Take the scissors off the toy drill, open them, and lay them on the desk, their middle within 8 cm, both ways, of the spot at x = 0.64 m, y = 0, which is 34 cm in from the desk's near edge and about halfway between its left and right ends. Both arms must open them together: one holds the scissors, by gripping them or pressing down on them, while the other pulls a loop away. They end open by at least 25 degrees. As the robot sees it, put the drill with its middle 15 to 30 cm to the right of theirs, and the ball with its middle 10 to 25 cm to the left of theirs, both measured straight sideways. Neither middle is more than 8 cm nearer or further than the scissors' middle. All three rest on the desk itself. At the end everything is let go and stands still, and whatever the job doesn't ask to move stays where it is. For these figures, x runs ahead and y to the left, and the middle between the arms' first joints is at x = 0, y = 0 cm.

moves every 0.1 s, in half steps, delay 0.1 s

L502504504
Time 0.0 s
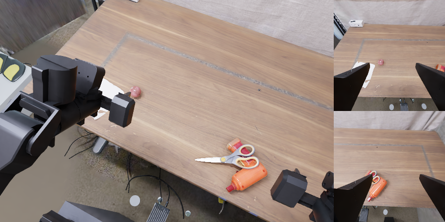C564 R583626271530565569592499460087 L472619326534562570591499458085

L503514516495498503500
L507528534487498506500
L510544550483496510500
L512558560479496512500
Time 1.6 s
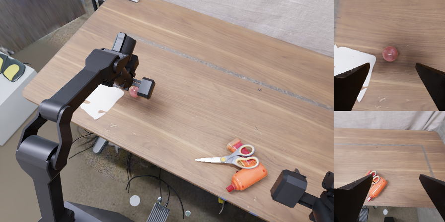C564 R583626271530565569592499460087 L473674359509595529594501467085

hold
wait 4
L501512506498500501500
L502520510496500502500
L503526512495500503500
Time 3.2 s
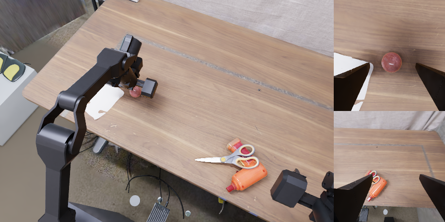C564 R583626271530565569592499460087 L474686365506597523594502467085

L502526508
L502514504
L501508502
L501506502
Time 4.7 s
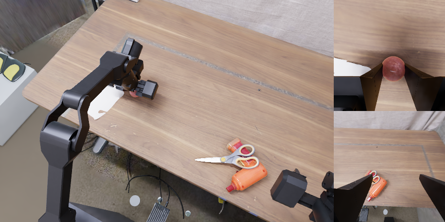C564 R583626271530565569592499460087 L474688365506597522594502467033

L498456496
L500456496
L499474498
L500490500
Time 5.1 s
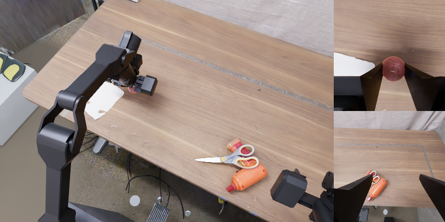C564 R583626271530565569592499460087 L473681365506597522594502467033

hold
hold
L534506517507506497500
L617520550525520488500
L688528564540532482500
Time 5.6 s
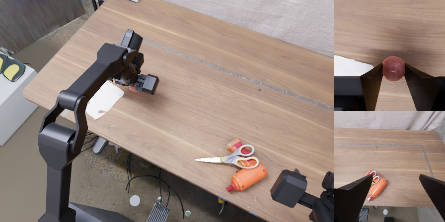C564 R583626271530565569592499460087 L478682368508596526593502465033

L670522545535528484500
L583508517516512491500
L516498506
L495498503
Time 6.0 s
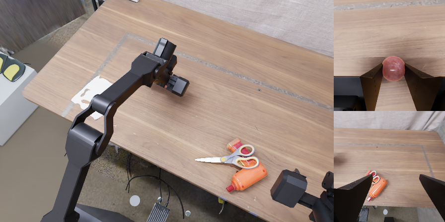C564 R583626271530565569592499460087 L504686375521589540587501451033

hold
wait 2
L501504502
L502508499
L500510500
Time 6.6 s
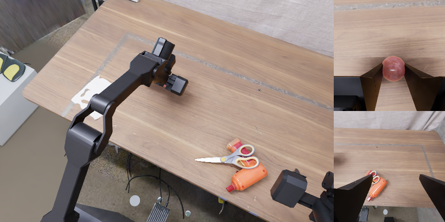C564 R583626271530565569592499460087 L504686375521589540587501451033

L500510500
L500508500
L500510500
L500510500
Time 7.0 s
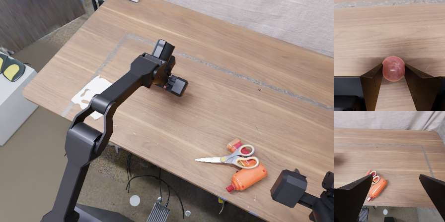C564 R583626271530565569592499460087 L504688375521589540587501451033

L500510500
L500510500
L500508500
L500512500
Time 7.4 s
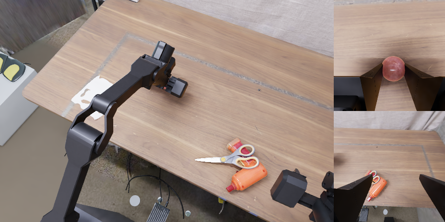C564 R583626271530565569592499460087 L504690375521589540587501451033

L500510500
L500510500
L500510500
L501514497
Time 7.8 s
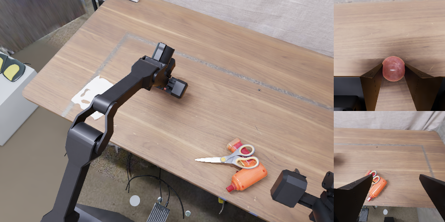C564 R583626271530565569592499460087 L504691375522589541587501451033

L500500500
L500500500
hold
L500504500
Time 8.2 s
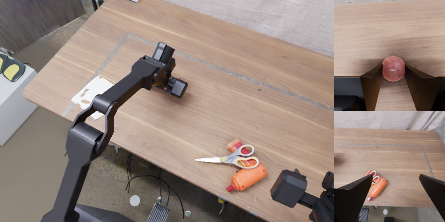C564 R583626271530565569592499460087 L504691375522589541587501451033

hold
L499504498500500500527
L499504498502500499527
L499504498500500500515
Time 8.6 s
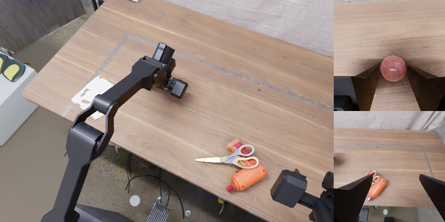C564 R583626271530565569592499460087 L504692375522589541587501451053

hold
hold
hold
hold
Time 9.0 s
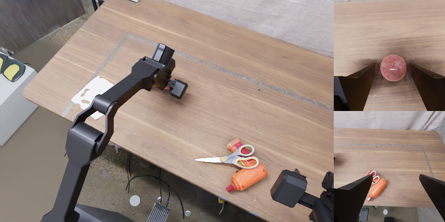C564 R583626271530565569592499460087 L504692375522589541587501451059

hold
L497486495
L492472488
L488452483500500500526
L489438481500500500526
L490432483500500500515
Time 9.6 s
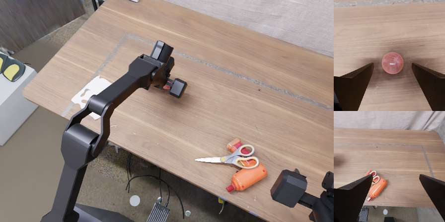C564 R583626271530565569592499460087 L502685373522589541587501451079

L491430484
L494458492
L497486497
hold
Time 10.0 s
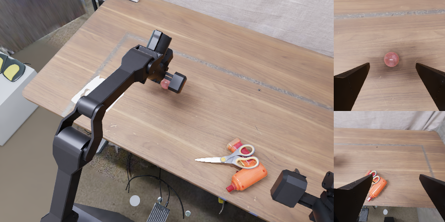C564 R583626271530565569592499460087 L501674370522589541587501451086

hold
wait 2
L519502485499508503500
L570502441496530506500
L627502382492556512500
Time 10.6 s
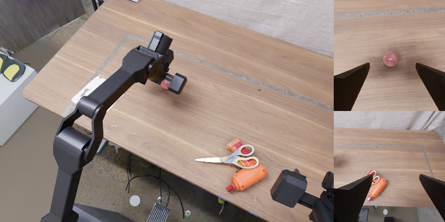C564 R583626271530565569592499460087 L504675368522589540585502448086

L662502326490580516500
L666498287490592518500
L647496270490594518500
L613496276492588517500
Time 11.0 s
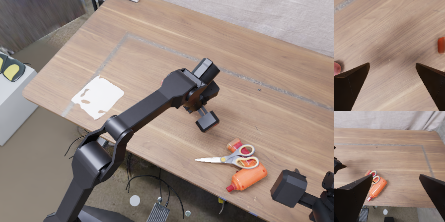C564 R583626271530565569592499460087 L535675333528594519545504411086

L573496315494572511500
L540498381496546506500
L514498454499518503500
L501496493
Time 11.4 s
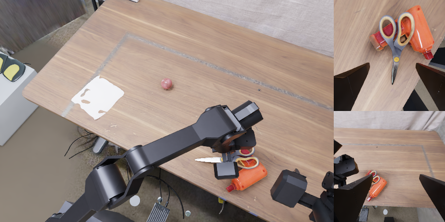C564 R583626271530565569592499460087 L549674301526596502502502400086

L499498503
hold
hold
hold
L504508498498500501460
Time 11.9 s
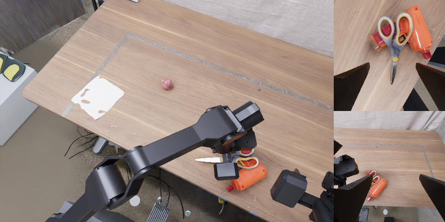C564 R583626271530565569592499460087 L549674301526596502503502400086

L506522495499500503460
L508522494499500503468
L508524494501502502490
L508526494499502503508
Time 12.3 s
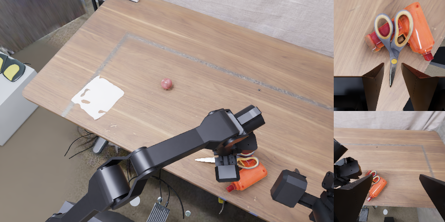C564 R583626271530565569592499460087 L551678299525597502502501400041

L508528494
L509526496
L507526497501500502500
L507526497
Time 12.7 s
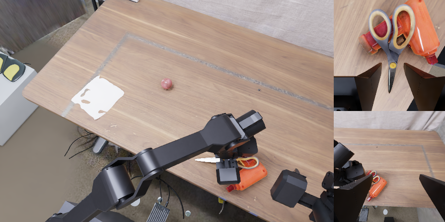C564 R583626271530565569592499460087 L552683299524597501502501400040

L508526498
L508528498
L506528499
L504518500
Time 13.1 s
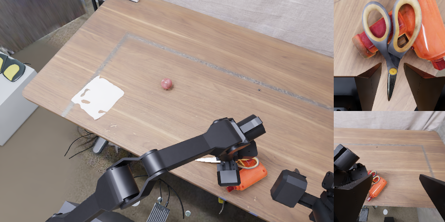C564 R583626271530565569592499460087 L553688298523597502502501400040

L504510500
L502504499
L500504500
L501500502500500500460
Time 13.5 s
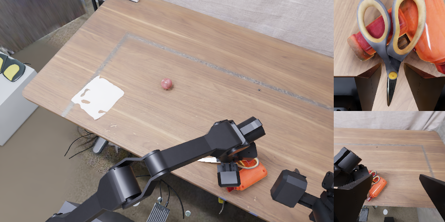C564 R583626271530565569592499460087 L554690298523597501502501400040

L503498501500500500460
L503498501500500500475
L500500500500500500480
L500502500500500500480
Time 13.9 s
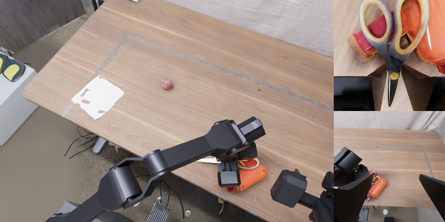C564 R583626271530565569592499460087 L554690298523597501502501400021

L500500500500500500480
L498486501
L498470501
L496448500
L494434501
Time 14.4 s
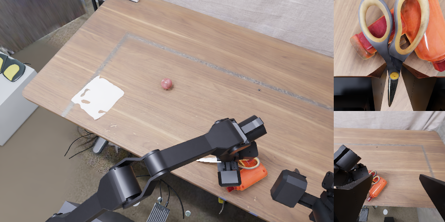C564 R583626271530565569592499460087 L553687298522598501502501400021

L494426501502500495490
L494426501505500491490
L496456502504500494490
L498484501
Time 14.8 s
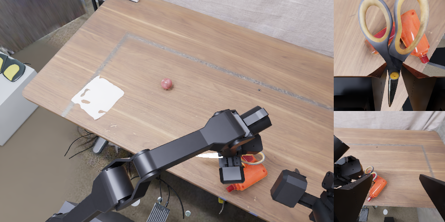C564 R583626271530565569592499460087 L552673299525597503502502400020

hold
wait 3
L498498505500496500490
L491496524499484498490
L479494545497466499490
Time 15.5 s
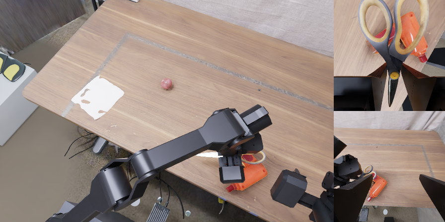C564 R583626271530565569592499460087 L552672300526597503505502400020

L468490565497450497490
L461486577496438495490
L452486583495432494490
L445486587494430492490
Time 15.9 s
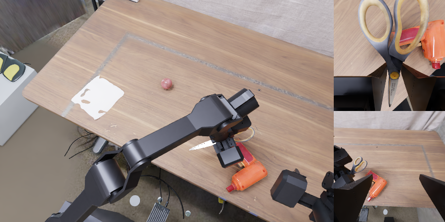C564 R583626271530565569592499460087 L543670314525596511544499410020

L443486586493430490490
L445488576494436492490
L451488562496444491490
L460492547497456493490
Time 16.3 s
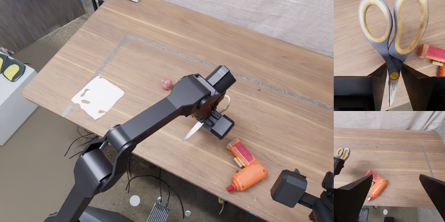C564 R583626271530565569592499460087 L532668330523595519579493439020

L476494529498474496490
L491496513499490498490
hold
hold
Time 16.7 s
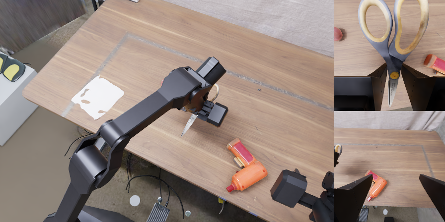C564 R583626271530565569592499460087 L529667334522595522585492448020

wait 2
R499504503499502503500
R495518509497504508500
R488536517493508514500
R481552522488514521500
